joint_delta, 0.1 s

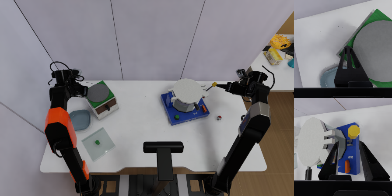R joints -23 121 -117 49 51 -6, 474 -382 182, 61 56 -56, 21 -79 -57, 36. L joints 12 108 -104 41 -19 19, 457 371 183, 65 -16 -75, -24 -97 0, 0. Camera -81 49 943, 53 -2 -85, -1 -100 2

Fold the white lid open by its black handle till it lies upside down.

R497366781294524572501
